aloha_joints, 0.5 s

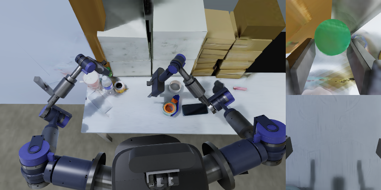R joints 143 -82 -115 -80 45 105 -31, 467 -32 111, 7 38 -92, 99 -14 1, 90. L joints 38 66 -50 -78 -47 83 -2, 655 259 96, 28 -29 -92, -70 -71 0, 33. Camera -31 39 1206, 39 -2 -92, -9 -100 -2
[0.671, 1.160, -0.876, -1.356, -0.829, 1.448, -0.033, 0.36, 2.494, -1.435, -2.010, -1.399, 0.788, 1.825, -0.545, 1.00]

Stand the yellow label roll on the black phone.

[0.671, 1.160, -0.876, -1.356, -0.829, 1.448, -0.033, 0.21, 2.672, -1.681, -2.011, -0.954, 0.652, 1.601, -0.568, 1.00]
